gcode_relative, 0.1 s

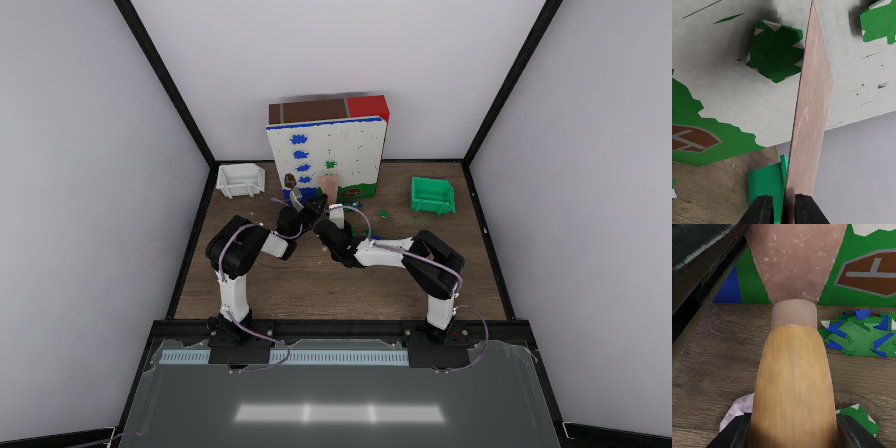R 355 15 119, 87 11 -48, 14 -99 3, 28. L 432 49 156, 80 -60 -2, -17 -27 95, 7. Camera -168 0 958, 52 1 -85, 0 -100 -1

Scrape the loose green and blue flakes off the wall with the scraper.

T1 G91 G1 X0.4 Y0.2 Z-0.8 A0.0 B0.0 C0.0 S0.0
T2 G91 G1 X0.4 Y0.5 Z-0.7 A0.3 B0.1 C0.0 S4.2
